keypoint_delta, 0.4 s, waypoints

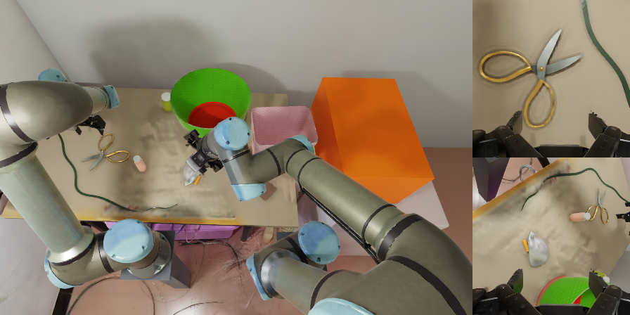R -106 773 456, -38 87 33, -66 -50 55, 88. L -595 966 671, -1 100 -1, -100 -1 -4, 88. Camera 1051, 2 87 50, 100 -2 0

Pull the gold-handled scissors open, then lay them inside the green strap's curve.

R499500500500497503505503498 L500492501500499502500499500
